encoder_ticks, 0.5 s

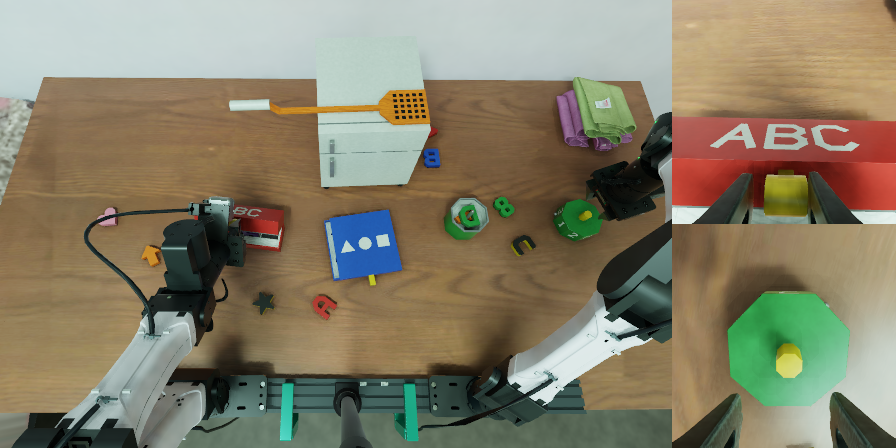R joints -33 124 103 -62 7 39, 363 -518 101, 4 -18 -98, -96 -28 1, 41. L joints -1 68 19 12 6 3, 317 234 101, 79 -10 -60, -12 -99 0, 26. Camera 67 33 794, 34 -1 -94, 0 -100 1
1672,3454,3221,1346,2128,2493,41,2034,2818,2259,2184,2111,2088,26

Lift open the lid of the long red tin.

1672,3454,3221,1346,2128,2493,42,2034,2816,2252,2188,2112,2088,16
